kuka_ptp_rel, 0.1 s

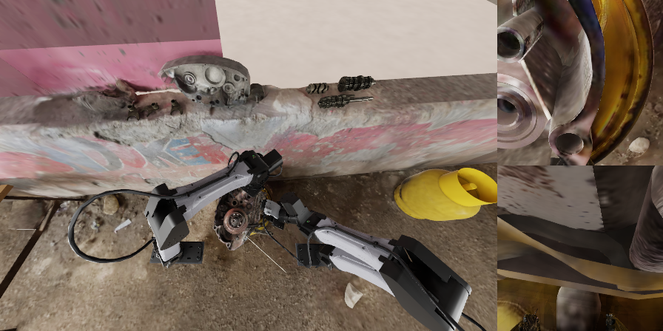R joints 43 77 16 7 -22 -23, 159 -71 265, 16 65 -74, 96 -29 -4, 31. L joints -52 117 100 -69 0 -104, 253 -19 355, 5 -4 -100, 78 -62 6, 5. Camera 57 4 979, 44 1 -90, 2 -100 0

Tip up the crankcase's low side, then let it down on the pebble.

R: PTP_REL {A1 -1.64, A2 -5.37, A3 -0.50, A4 -5.82, A5 -0.57, A6 -1.74}
R: GRIP(32.2)
L: GRIP(0.0)
